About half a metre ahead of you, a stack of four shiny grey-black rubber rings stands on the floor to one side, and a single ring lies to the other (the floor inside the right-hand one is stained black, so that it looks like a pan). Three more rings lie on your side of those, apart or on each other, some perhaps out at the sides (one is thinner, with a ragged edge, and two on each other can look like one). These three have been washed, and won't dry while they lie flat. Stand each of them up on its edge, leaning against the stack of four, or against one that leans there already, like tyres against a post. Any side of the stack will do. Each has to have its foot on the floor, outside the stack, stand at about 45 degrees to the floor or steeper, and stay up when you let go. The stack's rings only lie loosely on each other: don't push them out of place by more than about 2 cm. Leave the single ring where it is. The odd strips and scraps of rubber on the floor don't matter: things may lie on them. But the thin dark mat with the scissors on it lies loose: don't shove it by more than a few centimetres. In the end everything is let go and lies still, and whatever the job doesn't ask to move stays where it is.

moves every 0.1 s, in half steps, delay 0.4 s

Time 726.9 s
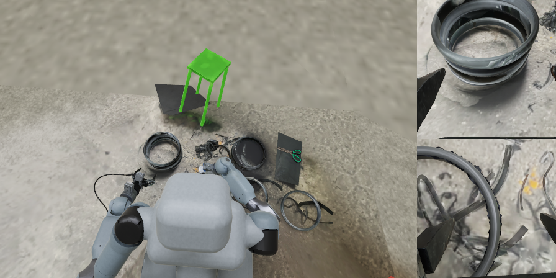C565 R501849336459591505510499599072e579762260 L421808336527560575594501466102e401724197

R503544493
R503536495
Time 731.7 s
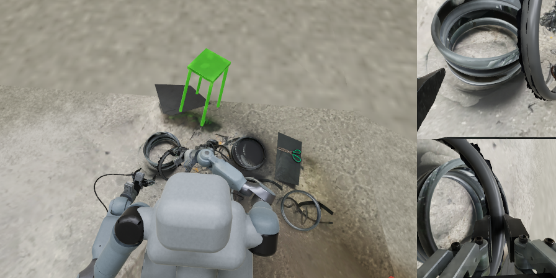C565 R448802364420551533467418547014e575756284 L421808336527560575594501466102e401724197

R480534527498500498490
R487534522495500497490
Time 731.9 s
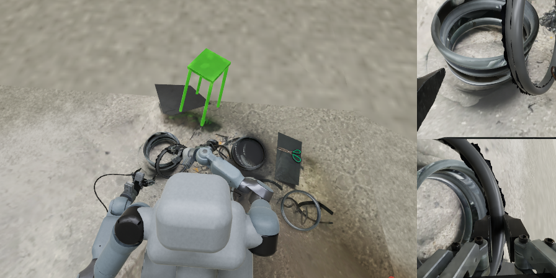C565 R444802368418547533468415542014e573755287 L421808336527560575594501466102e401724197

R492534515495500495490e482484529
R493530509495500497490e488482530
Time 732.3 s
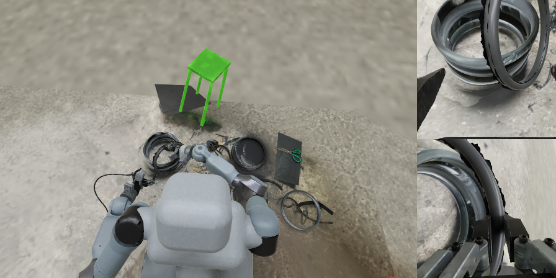C565 R438809374418548532467416542014e565753294 L421808336527560575594501466102e401724197

R496506503498500498535
R496500501500500500535
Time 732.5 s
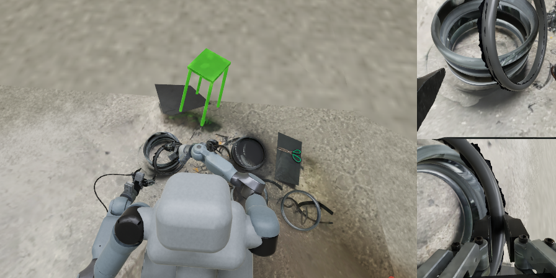C565 R437811375419549532466417544014e564751296 L421808336527560575594501466102e401724197

R498502500500500500528
R500504500500500500509
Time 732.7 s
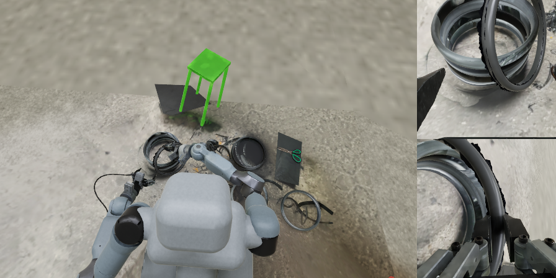C565 R438813375420551531465417545014e563751297 L421808336527560575594501466102e401724197

R502504500
R504506499
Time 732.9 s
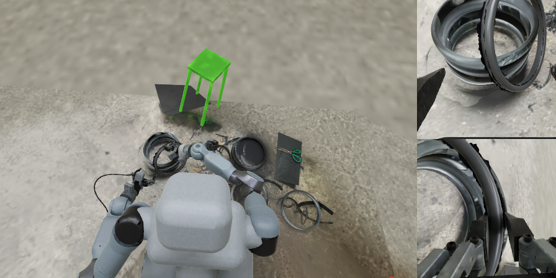C565 R437813376420550531466417545038e563751297 L421808336527560575594501466102e401724197

R504506499
R502506498
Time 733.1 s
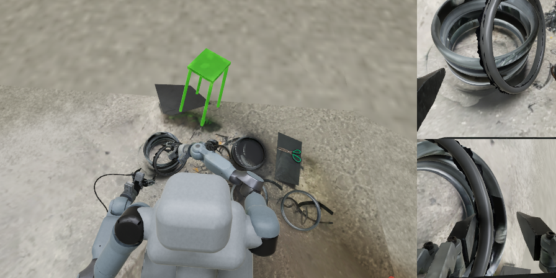C565 R436812376419550531466417544047e563751297 L421808336527560575594501466102e401724197

R507500491
R514492484
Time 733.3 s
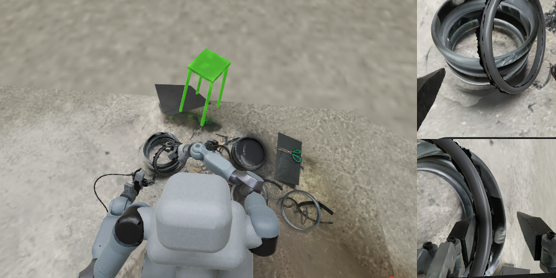C565 R437812376419550531466417544047e563751297 L421808336527560575594501466102e401724197

R522478474e546494497
R525466466e556490496
R518444471
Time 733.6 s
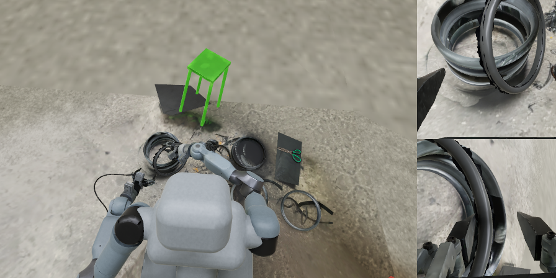C565 R437813375419550531466417544047e563751297 L421808336527560575594501466102e401724197

R507424479
R497426490
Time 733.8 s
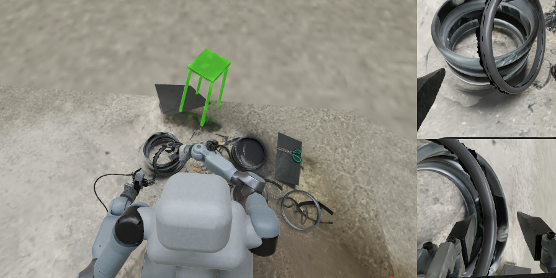C565 R440811373420551532466418546047e568750296 L421808336527560575594501466102e401724197

R496440499
R498468500
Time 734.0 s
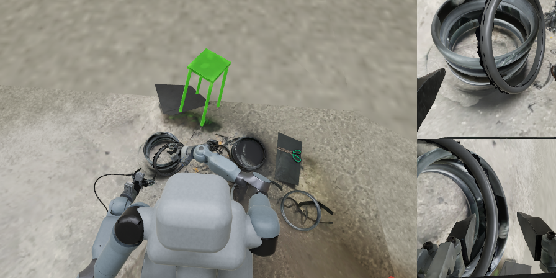C565 R442809371420551531465418545047e572750296 L421808336527560575594501466102e401724197

R500486502
hold
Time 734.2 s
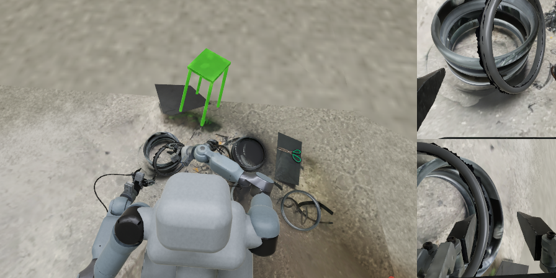C565 R443802369420551531465418545047e575749296 L421808336527560575594501466102e401724197

hold
hold
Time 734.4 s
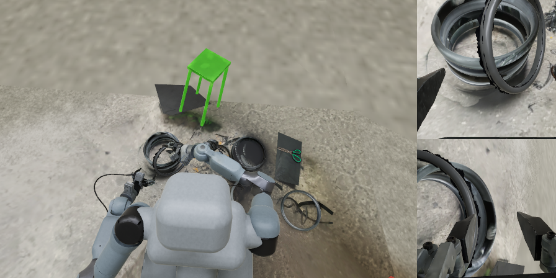C565 R442797368419551531465417545047e576748296 L421808336527560575594501466102e401724197

hold
hold
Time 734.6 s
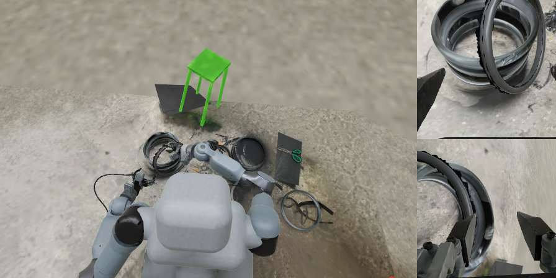C565 R443796369419550531466417545047e577748296 L421808336527560575594501466102e401724197

R518526485497494492500e511494504
R572592444488480474500e542478508
R660670397476466451500e578456510
R762714363465460432500e606436508
R684632417479476457500e567456504
R719608410475476455500e569450500
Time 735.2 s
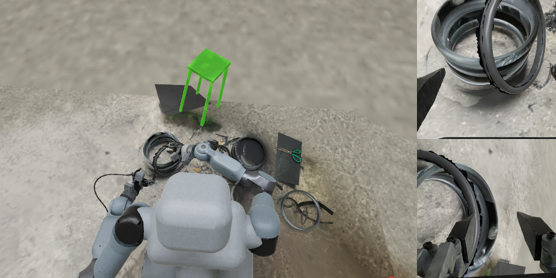C565 R446801365421555527460420545047e579746297 L421808336527560575594501466102e401724197

R808608356459466442500e588428495
R745582410475482455500e569448489
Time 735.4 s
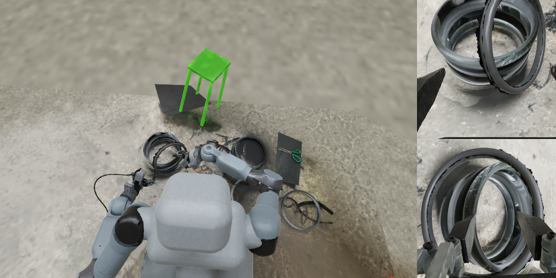C565 R473825348436576504433441545047e589741298 L421808336527560575594501466102e401724197

R710540419476486465500e555452488
R719516396469482466500e555448488
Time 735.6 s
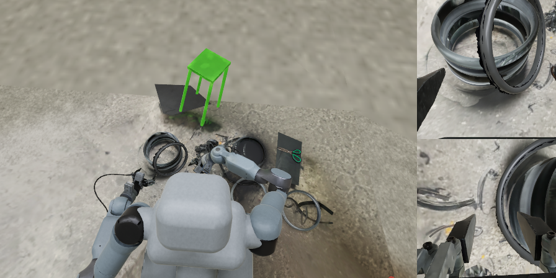C565 R490834340445583492423453543047e598734297 L421808336527560575594501466102e401724197

R708516420475490467500e550456482
R578504470490496487500e517482493
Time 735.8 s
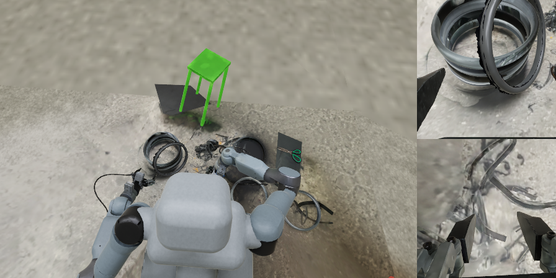C565 R524845329466592479412477542047e605729297 L421808336527560575594501466102e401724197

R504498497
hold
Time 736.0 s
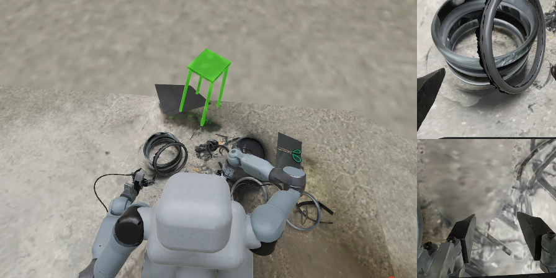C565 R545847318478592466407492537047e610724295 L421808336527560575594501466102e401724197

hold
hold
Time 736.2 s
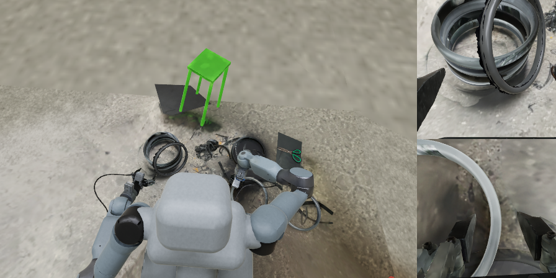C565 R555847314484591462407498536047e613721294 L421808336527560575594501466102e401724197

hold
hold
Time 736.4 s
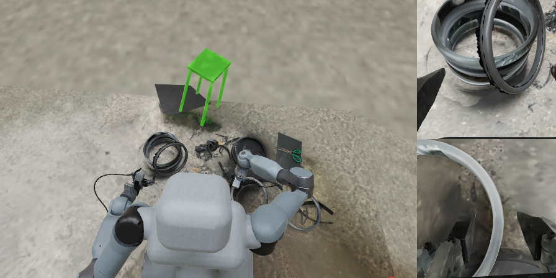C565 R555847314484591462407499536047e613721294 L421808336527560575594501466102e401724197

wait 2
R500512498500500502511
R498522498500500502511
R501544496500500500507
R499560496
R503558493
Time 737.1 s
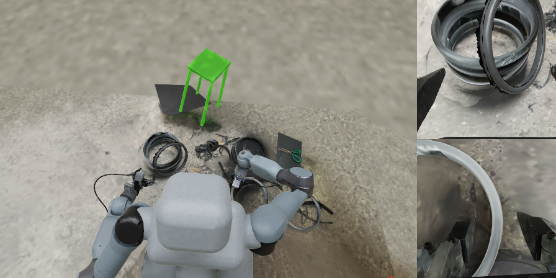C565 R555847314484591462407498536048e613721295 L421808336527560575594501466102e401724197

R505552493e472516514
R508536497500502498460e480506515
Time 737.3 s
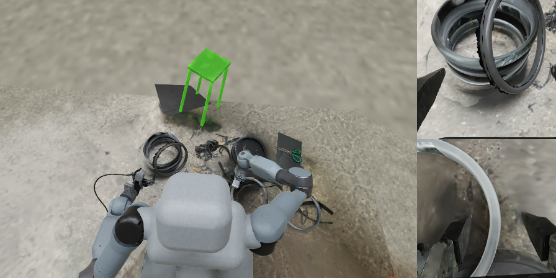C565 R554851315483591463406497535057e611724295 L421808336527560575594501466102e401724197

R510522498500500498460
R507510505500500500460
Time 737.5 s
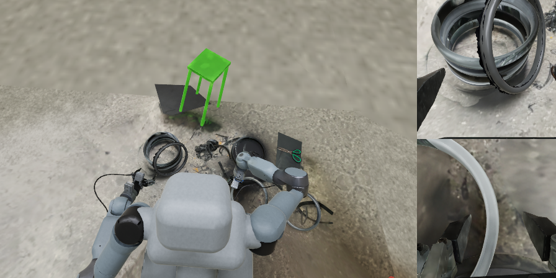C565 R553857314483591463406497535057e608726296 L421808336527560575594501466102e401724197

R504504501500500500473
R500482500503502506484
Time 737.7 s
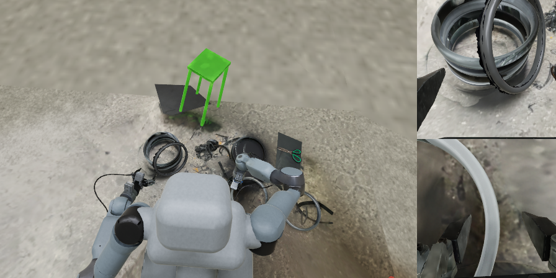C565 R553861313483591462406497535045e606727297 L421808336527560575594501466102e401724197

R498462502506502511485
R499430504509500521486
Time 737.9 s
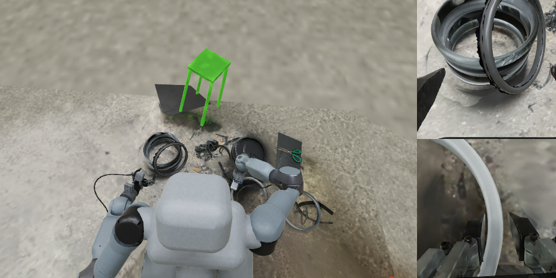C565 R554862314483591462406498535016e605728298 L421808336527560575594501466102e401724197

R493408507510500527490e568430471
R468408513510506525490e554438480
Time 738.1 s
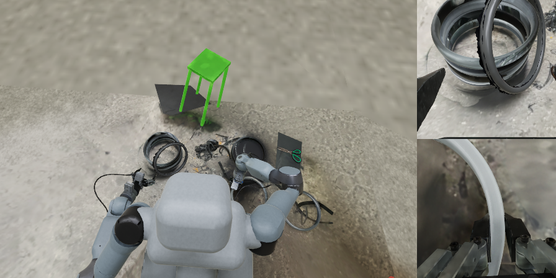C565 R554861313483591462407497535015e606727297 L421808336527560575594501466102e401724197

R440418519509510521490
R413426523509514519490
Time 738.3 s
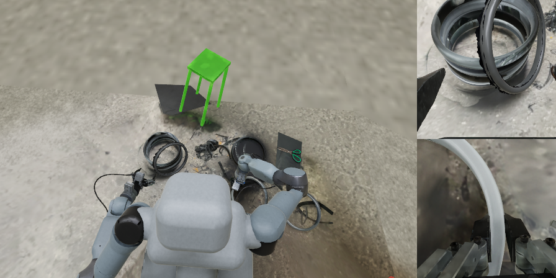C565 R554855314476591466407489536015e612722294 L421808336527560575594501466102e401724197

R406430533510518515490
R406434535510518515490
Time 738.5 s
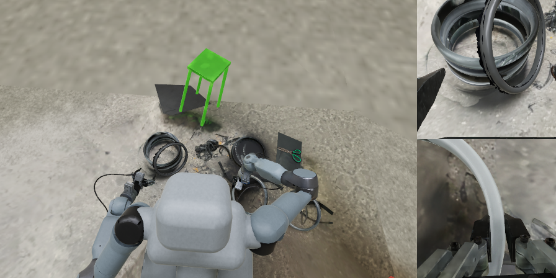C565 R553846315467589470410480538015e618716291 L421808336527560575594501466102e401724197

R410436532510516515490
R414438531510516513490
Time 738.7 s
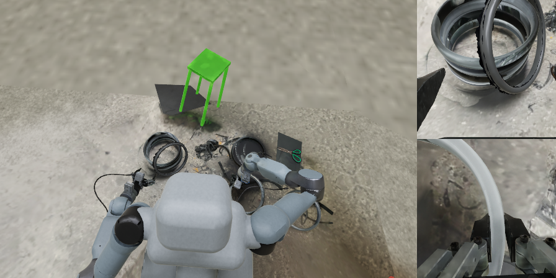C565 R545839317460588474413473542015e620713290 L421808336527560575594501466102e401724197

R412434532508516513490
R410434532508516515490
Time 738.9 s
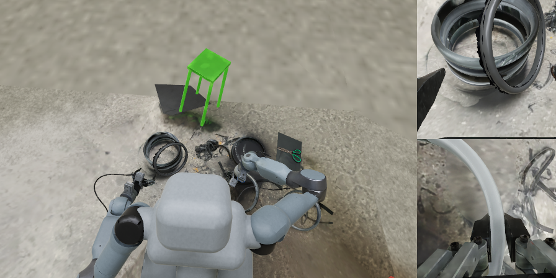C565 R535832320454587480418467547015e621712290 L421808336527560575594501466102e401724197

R410436532510516515490
R409436530510516515490
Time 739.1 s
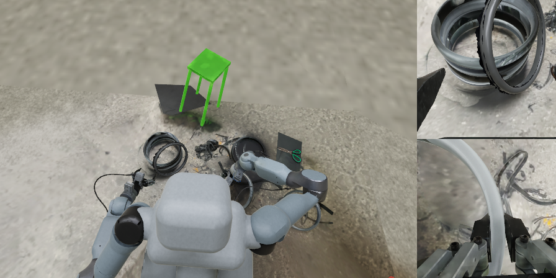C565 R529828323451586485421464550015e621712289 L421808336527560575594501466102e401724197

R409436526508516515490
R409436524508516515490
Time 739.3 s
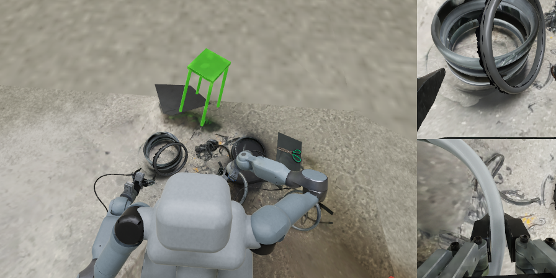C565 R518821327445583492427458554015e621712290 L421808336527560575594501466102e401724197

R409436526508516515490
R428448519506512511490
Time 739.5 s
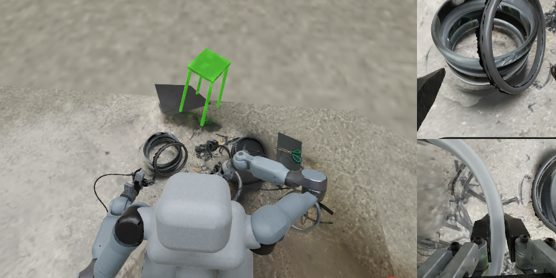C565 R510815331442581499433452557015e620713291 L421808336527560575594501466102e401724197

R448460514505508509490
R475480506503504506490
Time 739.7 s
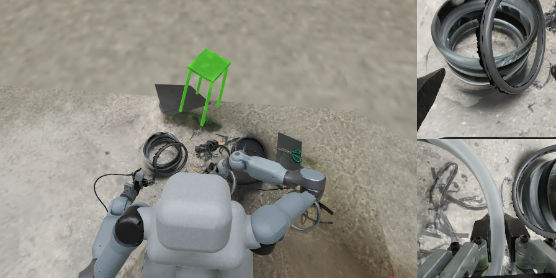C565 R501809334438578505439448560015e619714292 L421808336527560575594501466102e401724197

R488492500
R496496501
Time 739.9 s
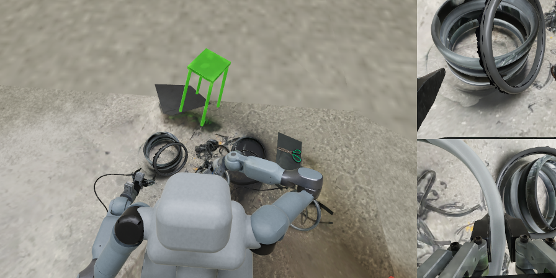C565 R495805335436576509443445561015e618715293 L421808336527560575594501466102e401724197

R496496501
R496496503
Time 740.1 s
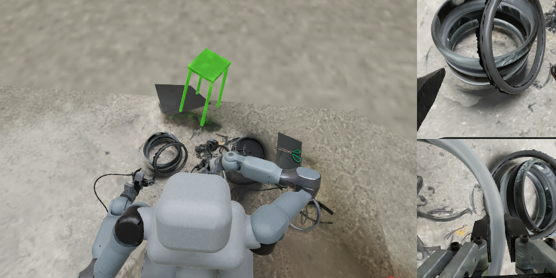C565 R491802337435575512446443562015e616716294 L421808336527560575594501466102e401724197

R496496503
R498498500
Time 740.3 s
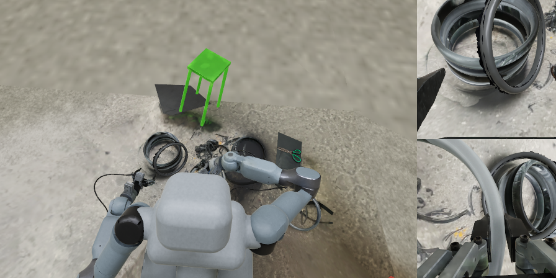C565 R490801336434574512446442562015e616717294 L421808336527560575594501466102e401724197

R498498500
hold
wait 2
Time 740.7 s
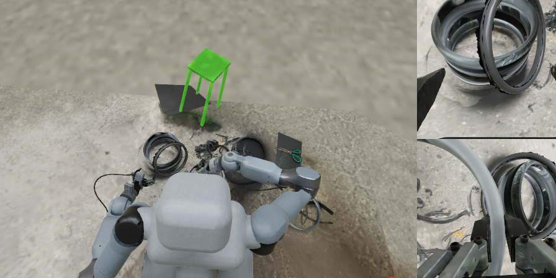C565 R490801337434574512447442562015e616717294 L421808336527560575594501466102e401724197

hold
R490498503502500502490
R481496509505500503490
R461494520509502509490
R444494531512502512490
R446494529512500510490
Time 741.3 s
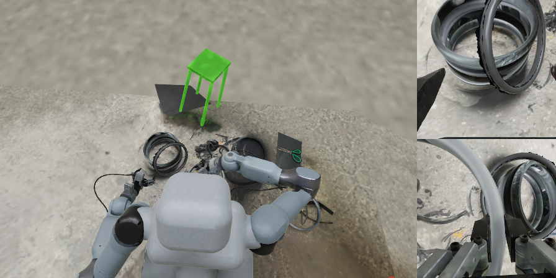C565 R489801337433574513447442561015e616717294 L421808336527560575594501466102e401724197

R446494530514500510490
R442494533514500512490
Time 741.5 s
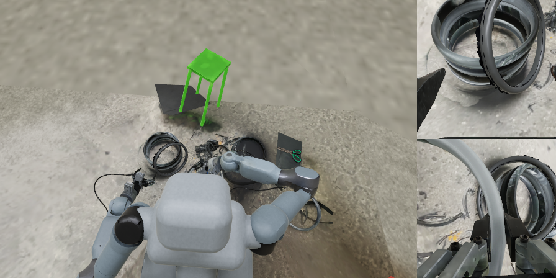C565 R485800339431571515449438559015e614719295 L421808336527560575594501466102e401724197

R440494531512500512490
R442494533514502512490
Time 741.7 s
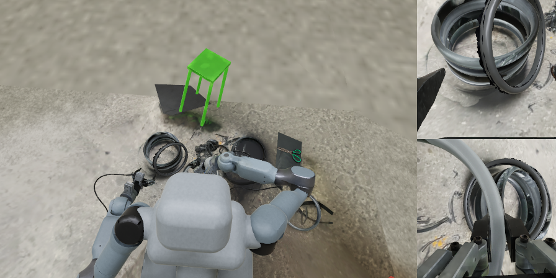C565 R479799341428567518452433556015e611721297 L421808336527560575594501466102e401724197

R440494533514502512490
R442494531514500512490
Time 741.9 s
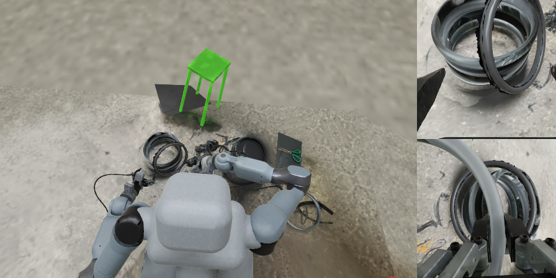C565 R474798344426564521454429554015e609723298 L421808336527560575594501466102e401724197

R447498534512500510490
R449504538509502509490
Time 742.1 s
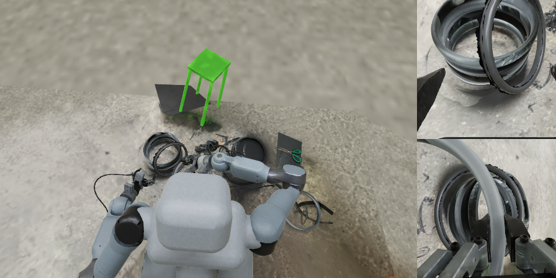C565 R466797347422558524458423549015e604726300 L421808336527560575594501466102e401724197

R456514541507502505490
R462522542
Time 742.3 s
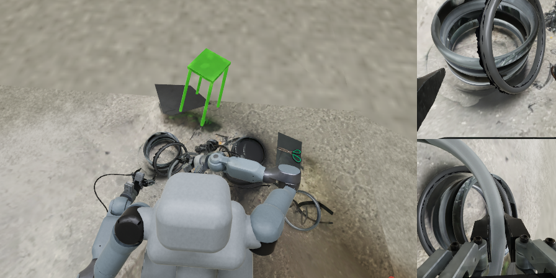C565 R461796349420554526461420546015e601728301 L421808336527560575594501466102e401724197

R468528545
R469526547
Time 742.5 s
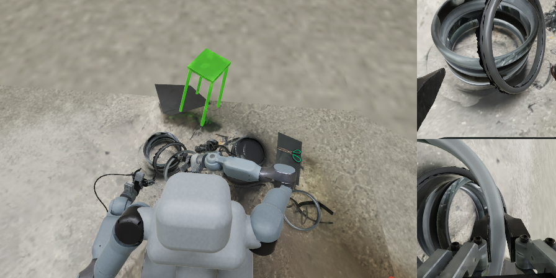C565 R454796354418549529465416542015e595731303 L421808336527560575594501466102e401724197

R470526545
R470526545
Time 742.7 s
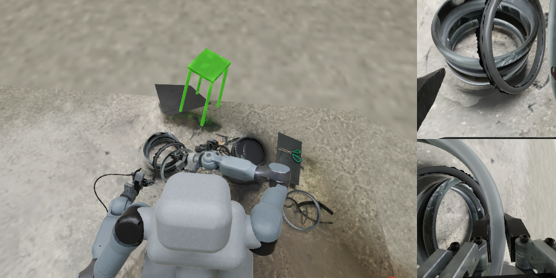C565 R450798357417548529466416541015e591733305 L421808336527560575594501466102e401724197

R477528538500500498490
R485530533497502496490
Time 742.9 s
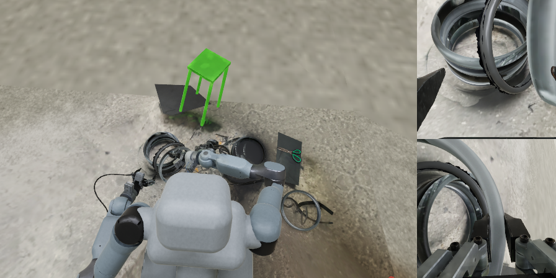C565 R447800360417548529466416541015e587734306 L421808336527560575594501466102e401724197

R494530525497502494490
R496528517497500494490
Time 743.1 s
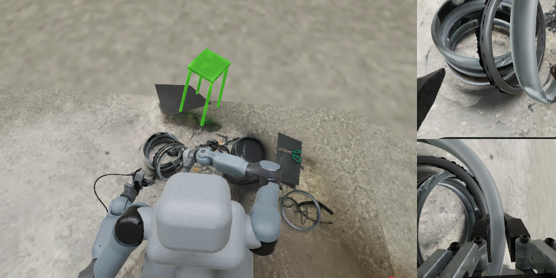C565 R442803364417548529466416541015e581735308 L421808336527560575594501466102e401724197

R500520512
R502516510497500496490
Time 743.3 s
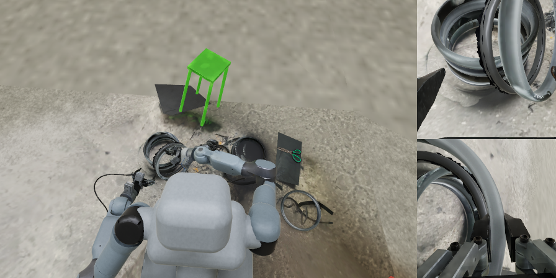C565 R440806367418549529465417543015e577736309 L421808336527560575594501466102e401724197

R501508506500500498534
R499500504502500500534
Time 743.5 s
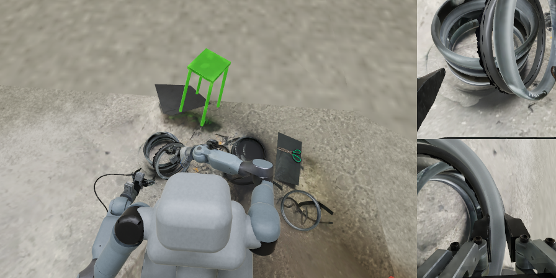C565 R440809368418551528464418543015e575736310 L421808336527560575594501466102e401724197

R501498504502500500527
R502502502500500498509
